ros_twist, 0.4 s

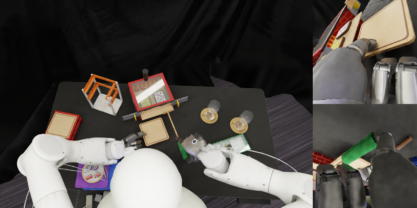R 367 -130 131, 13 5 -99, -92 -37 -14, 80, tips -60 -53 202, -59 -148 199, -28 -76 99, -8 -78 93, 10 -84 81. L 461 64 60, 49 -87 -7, -5 5 -100, 4, tips -38 93 193, -37 104 193, -19 77 101, 2 79 94, 20 86 84. Camera 63 -15 1165, 46 2 -89, 4 -100 -1

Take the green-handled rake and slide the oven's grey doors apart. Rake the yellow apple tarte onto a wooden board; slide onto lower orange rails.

right_twist: {linear: {x: -0.001, y: 0.017, z: -0.005}, angular: {x: 0.00, y: 0.00, z: 0.00}}
right_gripper: {position: 0.036}
right_thumb: {thumb_x: 0.000, thumb_y: 0.000, thumb_z: 0.000}
right_index: {index_x: 0.000, index_y: 0.000, index_z: 0.000}
right_middle: {middle_x: 0.000, middle_y: 0.000, middle_z: 0.000}
right_ring: {ring_x: 0.000, ring_y: 0.000, ring_z: 0.000}
right_little: {little_x: 0.000, little_y: 0.000, little_z: 0.000}
left_twist: {linear: {x: 0.008, y: 0.001, z: -0.001}, angular: {x: 0.00, y: 0.00, z: 0.00}}
left_gripper: {position: 0.000}
left_thumb: {thumb_x: 0.000, thumb_y: 0.000, thumb_z: 0.000}
left_index: {index_x: 0.000, index_y: 0.000, index_z: 0.000}
left_middle: {middle_x: 0.000, middle_y: 0.000, middle_z: 0.000}
left_ring: {ring_x: 0.000, ring_y: 0.000, ring_z: 0.000}
left_little: {little_x: 0.000, little_y: 0.000, little_z: 0.000}
